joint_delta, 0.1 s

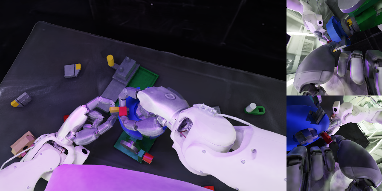R joints 107 -37 -27 116 -59 -18 -19, 363 96 243, -16 71 -69, -97 -22 0, 19, tips -42 -80 197, -40 -107 198, -21 -75 99, -2 -79 92, 15 -87 82. L joints -5 -48 61 108 -70 -22 25, 374 126 190, 34 -94 5, 94 34 -4, 7, tips -40 89 191, -40 104 193, -20 75 102, 0 77 96, 19 83 84. Camera 187 3 796, 38 9 -92, 24 -97 0

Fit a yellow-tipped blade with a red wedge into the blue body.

R499502499499499499498481t500500500i500500500l500500500 L500500500500500500499493t500500500i500500500m500500500r500500500
